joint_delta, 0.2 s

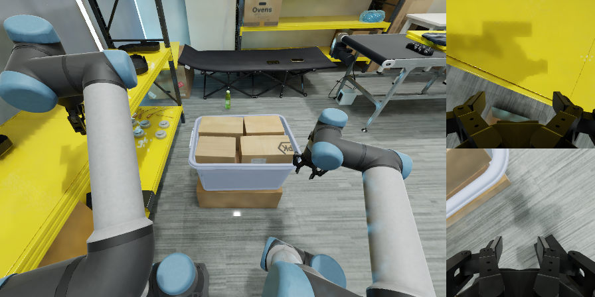R joints -203 -115 115 -90 -90 10, 342 -247 614, 1 0 -100, -54 -84 0, 45. L joints -163 -101 71 -76 -78 -98, 349 551 879, 19 28 -94, 87 40 29, 85. Camera -120 77 1240, 69 3 -72, 2 -100 -2

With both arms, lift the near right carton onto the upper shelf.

R523528471446478288460 L322444580450524575501
